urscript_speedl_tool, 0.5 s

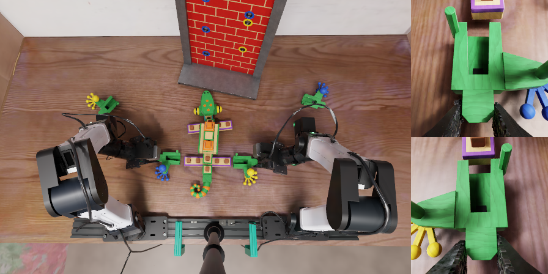R 166 840 211, -70 71 1, 2 0 100, 22. L -178 840 228, 67 74 0, -4 4 -100, 21. Camera 873, -1 94 34, 100 1 0

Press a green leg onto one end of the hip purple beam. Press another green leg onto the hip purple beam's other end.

speedl(in_tool([0.008, 0.000, 0.005, 0.00, 0.00, 0.00]), a=5) # right
rq_move(227) # right
speedl(in_tool([0.006, 0.002, 0.006, -0.03, 0.01, 0.01]), a=5) # left
rq_move(226) # left
